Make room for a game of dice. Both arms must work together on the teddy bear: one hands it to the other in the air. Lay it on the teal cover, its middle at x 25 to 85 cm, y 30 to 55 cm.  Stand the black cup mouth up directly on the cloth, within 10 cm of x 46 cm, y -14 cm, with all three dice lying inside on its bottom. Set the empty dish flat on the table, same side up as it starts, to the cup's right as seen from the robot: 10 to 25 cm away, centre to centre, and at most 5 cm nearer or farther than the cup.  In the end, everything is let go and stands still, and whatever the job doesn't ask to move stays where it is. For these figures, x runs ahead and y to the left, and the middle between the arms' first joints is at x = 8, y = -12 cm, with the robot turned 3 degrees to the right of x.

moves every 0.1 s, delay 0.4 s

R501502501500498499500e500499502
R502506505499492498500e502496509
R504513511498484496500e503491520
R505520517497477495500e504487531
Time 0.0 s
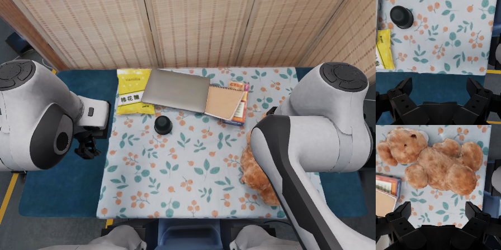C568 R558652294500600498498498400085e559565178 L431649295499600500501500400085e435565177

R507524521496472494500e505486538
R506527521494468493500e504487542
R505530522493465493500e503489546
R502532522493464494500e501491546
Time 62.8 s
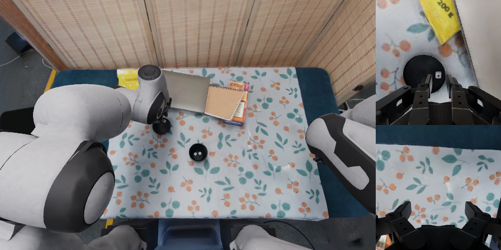C568 R605676296500600500505500400085e562558200 L469713341500600499553501585024e446572258

L500507501
L501506501
L500503501
L500502501
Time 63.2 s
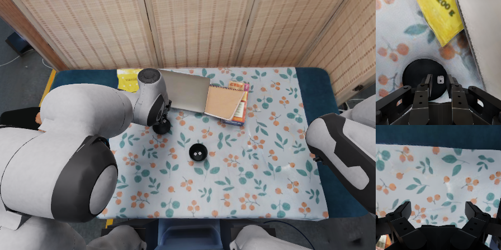C568 R605676296500600500505500400085e562558200 L468717341500600499556501583024e446574260

L500502501501500500476
L500502501501500500476
L500502499500500500479
L499502498499500500489
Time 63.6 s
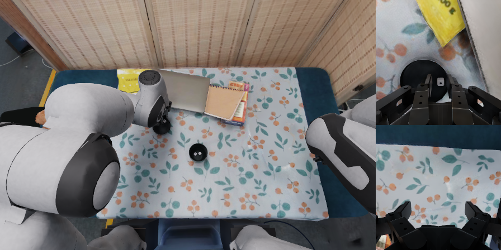C568 R605676296500600500505500400085e562558200 L468719341500600499556501583024e446575261

L499502498500500500490
L499502498500500500490
L500502498500500500490
L500502498
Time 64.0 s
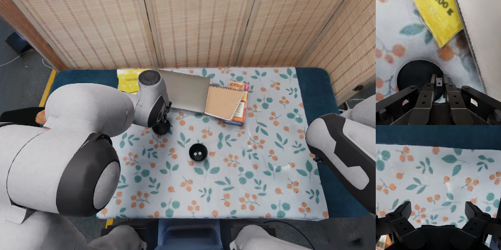C568 R605676296500600500505500400085e562558200 L468719341500600500556500583010e446575262

L500502498
L500502498
L500502498
L500502498
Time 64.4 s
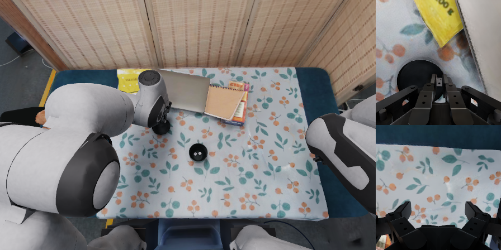C568 R605676296500600500505500400085e562558200 L468719341500600500556500583010e446574261

L500502498
L500502498
L500502498
L500494498
L500485498
L502472496
L505463496500501500490
L514472486500505500490
L522484479500508500490
L525492474501508499490
L523490476501508499490
L521489477501508500490
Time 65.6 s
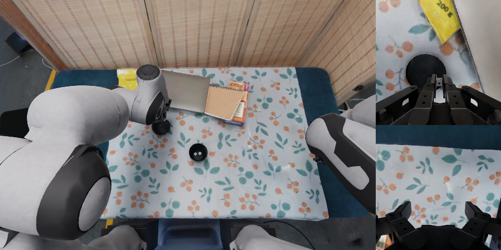C568 R605676296500600500505500400085e562558200 L469709339500600499558501582010e445570255

L524490476500508500490
L525491476501508500490
L523489476501508500490
L522489476501508500490
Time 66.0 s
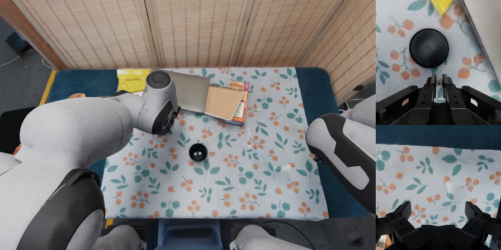C568 R605676296500600500505500400085e562558200 L479705329500600499567501574010e446566247

L523490477500508499490
L523491476500508499490
L524492476500508499490
L515494485501505500490
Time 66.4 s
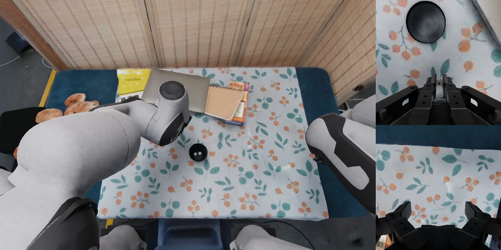C568 R605676296500600500505500400085e562558200 L489702318500600499576501565010e447563241

L513495488500504500490
L511496489500505500490
L515496485500506500490
L511496490501503499490
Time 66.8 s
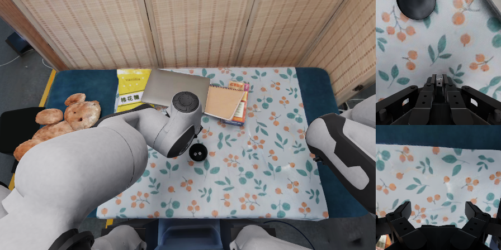C568 R605676296500600500505500400085e562558200 L498700309500600499583501556010e448562235

L506496495501502499490
L506497495501503499490
L509497492500503500490
L508497494
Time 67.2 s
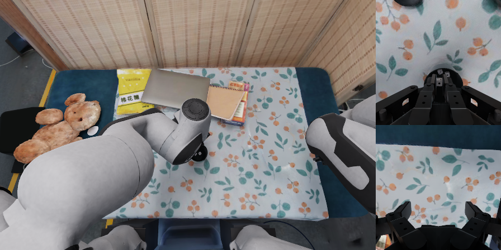C568 R605676296500600500505500400085e562558200 L503700303499600499587501550010e449561233

L506497496500501500490
L506497496501502499490
L507497495501503499490
L506497496
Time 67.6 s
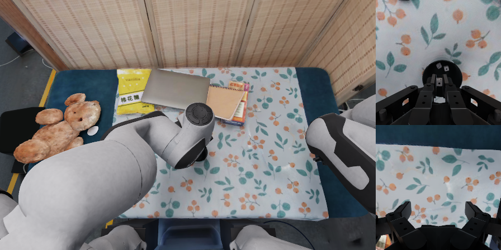C568 R605676296500600500505500400085e562558200 L505699300499600499588501547010e449561232

L503497498
L502497500
L501497501
L501497501
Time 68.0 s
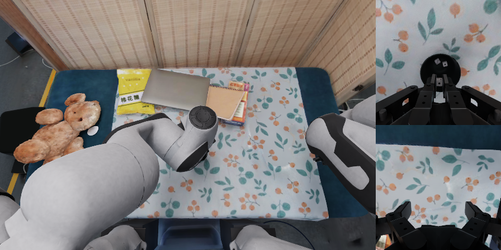C568 R605676296500600500505500400085e562558200 L507699298500600499590501544010e449561231

L501497501
L501498500
hold
hold
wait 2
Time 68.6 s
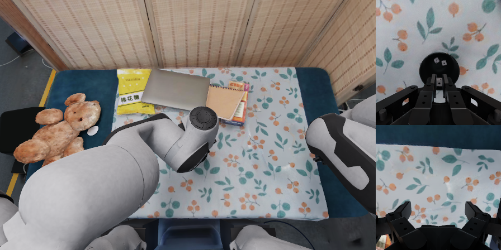C568 R605676296500600500505500400085e562558200 L508699298500600500590500544010e449561231

L500510500
L500520500
L500529501
L500528502
L500518502
L501512502
L501506502
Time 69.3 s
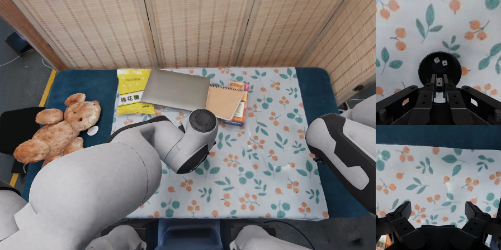C568 R605676296500600500505500400085e562558200 L508704298500600499590500544010e450562234

L500505502
L500503501500500501514
L500502501500500501506
L501501501500500501506
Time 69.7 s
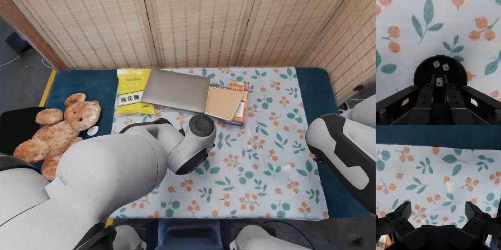C568 R605676296500600500505500400085e562558200 L508711298501600500590500544010e453564240

hold
L500486501
L500472500
L497462502500501500508
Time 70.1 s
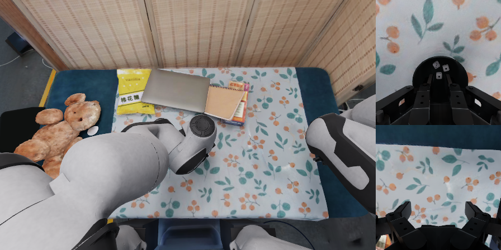C568 R605676296500600500505500400085e562558200 L508711298500600500590500544017e454564240

L494464504499502500508
L485482515499506500506
L480494523499509500500
L476503527500509499500
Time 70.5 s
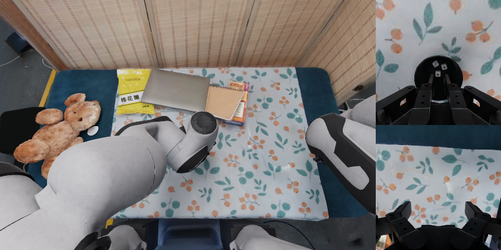C568 R605676296500600500505500400085e562558200 L508704299500600500590500544017e452563237

L477505526500509500500
L479506526500508500500
L479508527500507500500
L478509527500507500500
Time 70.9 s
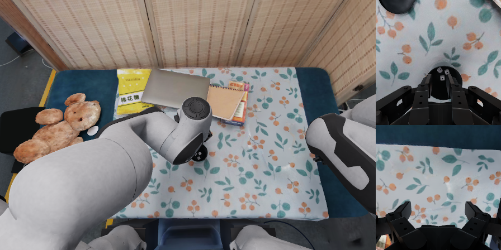C568 R605676296500600500505500400085e562558200 L502697305500600500594501535024e448561232

L478509526500507500500
L479508526500507500500
L479508527500508500500
L488505516500505500500
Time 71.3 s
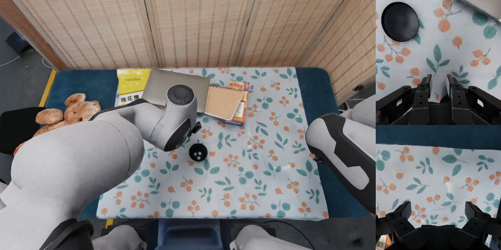C568 R605676296500600500505500400085e562558200 L492700316500600500597500525024e447562238

L490506513500504500500
L491507512500505500500
L486509517500504500500
L491507511
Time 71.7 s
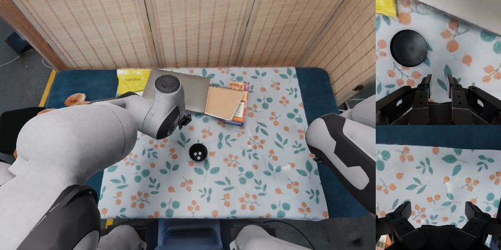C568 R605676296500600500505500400085e562558200 L483703326500600500599500515024e446565245

L497506506500502500500
L498506504
L495509507500502500500
L495508507
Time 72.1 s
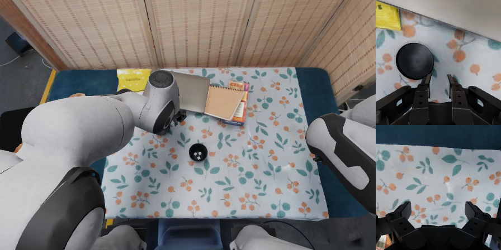C568 R605676296500600500505500400085e562558200 L479706331500600499600500510024e446567249

L497506505500502500500
L498505504
L497505504501502500500
L497506505
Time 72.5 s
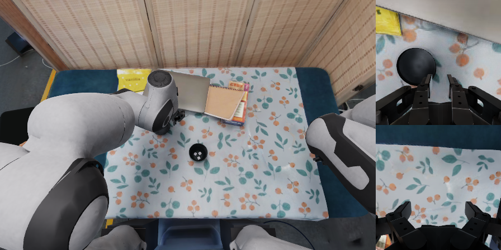C568 R605676296500600500505500400085e562558200 L477709333500600499600501508024e446568252

L498504503
L499502501
hold
hold
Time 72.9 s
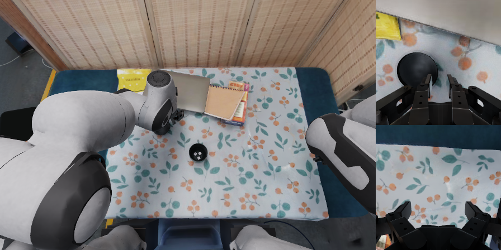C568 R605676296500600500505500400085e562558200 L476711335499600500600501505024e446569254

hold
L499506500
L499512499
L498513499
L499511499
L500507500
L500508500
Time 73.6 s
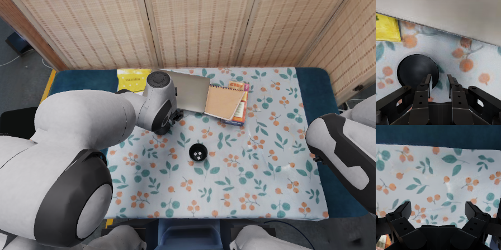C568 R605676296500600500505500400085e562558200 L476713335499600500600501505024e446570255

L500509500
L500508501
L500505501
L500504501
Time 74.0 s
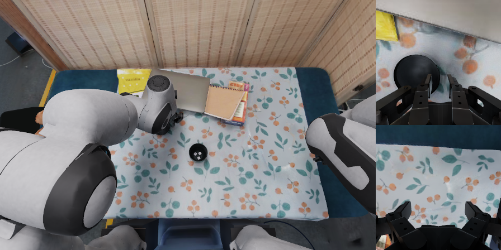C568 R605676296500600500505500400085e562558200 L476717334500600500600500505024e447572258

L500503501
L501503500500500500476
L501502500500500500476
L500501501500500500479
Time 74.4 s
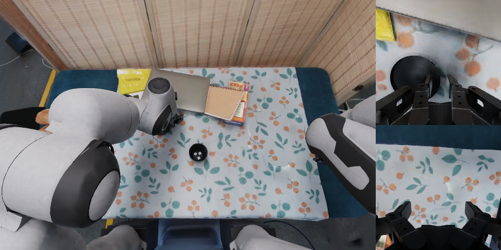C568 R605676296500600500505500400085e562558200 L476719334500600500600500505024e447573260

L500500501500500500489
hold
hold
L501493500
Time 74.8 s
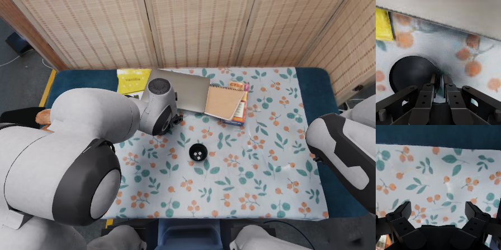C568 R605676296500600500505500400085e562558200 L476720334500600500600500504007e447574260

L501486500
L505473497
L508466494
L511464492
L511466493
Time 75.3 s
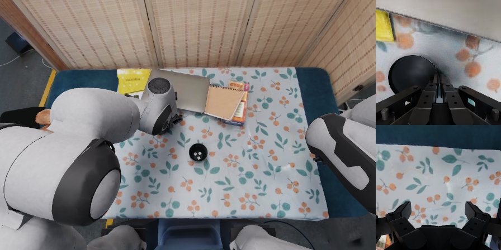C568 R605676296500600500505500400085e562558200 L476719335500600500600500504004e447573259

L517472491
L522475489
L529484486
L531490486
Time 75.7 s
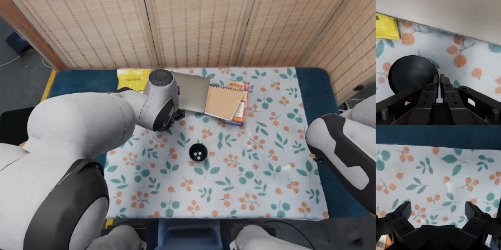C568 R605676296500600500505500400085e562558200 L479706334499600500600501504004e446568251

L532497486
L533499486
L532500487
L532500487
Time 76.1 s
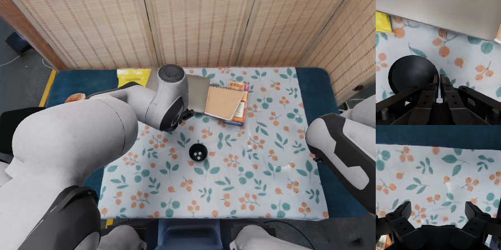C568 R605676296500600500505500400085e562558200 L489697329499600500600501504004e447565244

L532499487
L532499487
L532500487
L532500487
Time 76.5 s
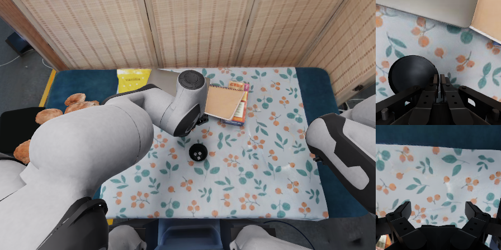C568 R605676296500600500505500400085e562558200 L502696324500600500600500504004e450565243

L532500487
L532499487
L532500487
L532500487
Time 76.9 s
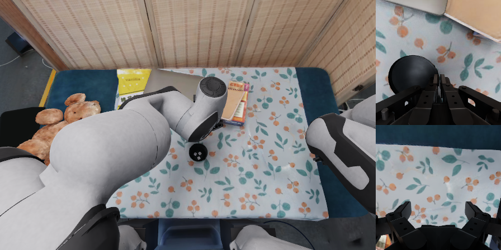C568 R605676296500600500505500400085e562558200 L516696318500600500600500504004e454566244

L532500487
L532500487
L531505488
L531509488
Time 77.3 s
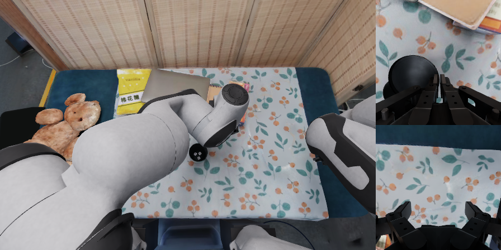C568 R605676296500600500505500400085e562558200 L529696312500600500600500504004e458568244

L527518490
L525523491
L520528493
L518530494
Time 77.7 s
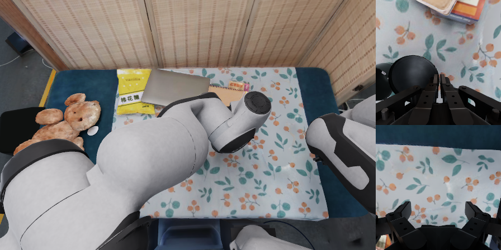C568 R605676296500600500505500400085e562558200 L543697307500600500600500504004e464571246

L513531496
L509533498
L503524501
L501513502
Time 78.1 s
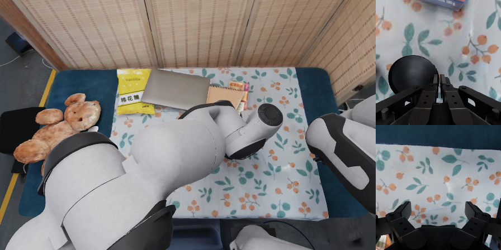C568 R605676296500600500505500400085e562558200 L552708303499600499600501504004e471577251

L501502501
L501501500
L500502499
hold
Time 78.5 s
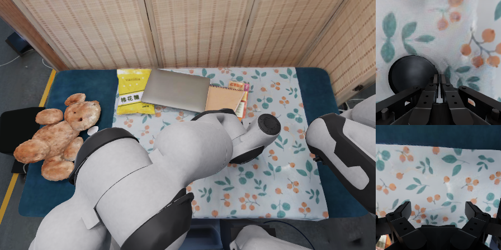C568 R605676296500600500505500400085e562558200 L555719302499600499600501504004e477583254

L500500501500500500518
L500500500500500500518
L500500500500500500516
L500500500500500500507
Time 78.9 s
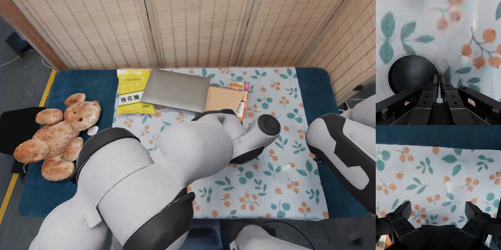C568 R605676296500600500505500400085e562558200 L555720302499600499600501504004e477584255

L500490500
L500481500
L500471499500500500540
L499469498499500500540
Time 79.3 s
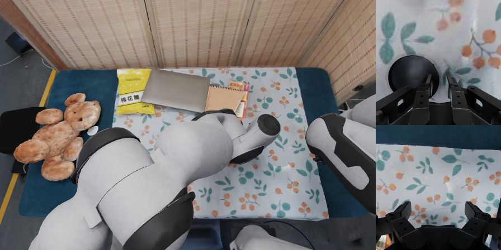C568 R605676296500600500505500400085e562558200 L555720302499600500600501504022e477583254

L498468498499500500540
L498466499499500500540
L499464498499500500540
L499465497499500500532
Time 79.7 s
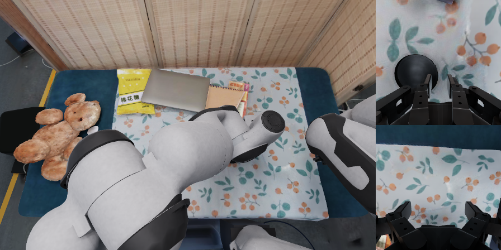C568 R605676296500600500505500400085e562558200 L556712302499600500600501504030e475580252

L499466498499500500523
L499465499499500500514
L499479498499500500505
L499494498
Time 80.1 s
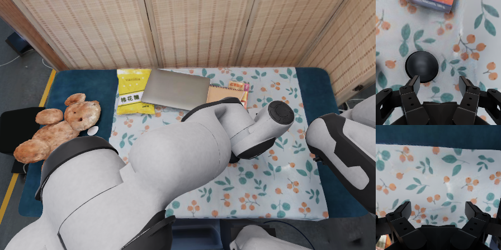C568 R605676296500600500505500400085e562558200 L555698302499600500600501505066e470574247

L500505498
L501502500
L501498500
hold
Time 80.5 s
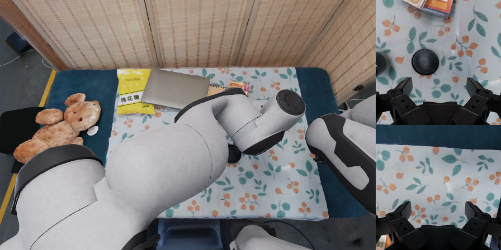C568 R605676296500600500505500400085e562558200 L555687302499600500600501505085e466570243

hold
hold
hold
hold
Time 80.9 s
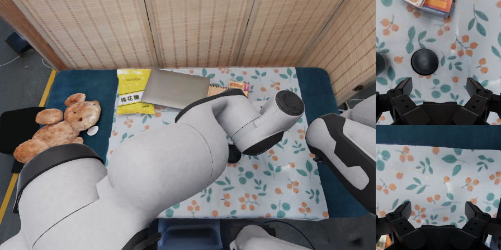C568 R605676296500600500505500400085e562558200 L555687302499600500600501505085e467570243

hold
hold
hold
hold
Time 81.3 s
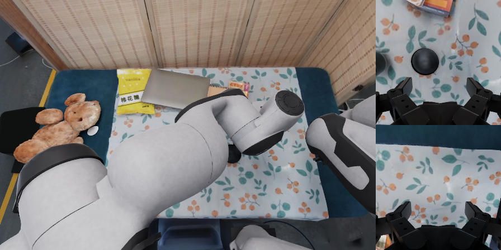C568 R605676296500600500505500400085e562558200 L555687302499600499600501505085e467570243

hold
hold
hold
hold
